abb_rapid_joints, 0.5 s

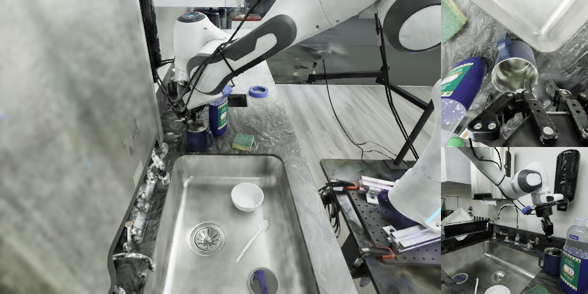R joints 5 39 -26 -89 8 134 34, 711 -233 291, 12 -21 -97, 81 58 -3, 29. Camera 583 483 736, 2 -78 -62, -100 -3 0
MoveAbsJ [5.4,38.8,-26.0,-88.8,7.8,134.1,34.1], vmax, fine, tool0;
g_MoveTo 29.4;

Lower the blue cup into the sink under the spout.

MoveAbsJ [2.8,43.3,-23.9,-86.9,10.1,138.3,33.0], vmax, fine, tool0;
g_MoveTo 29.7;
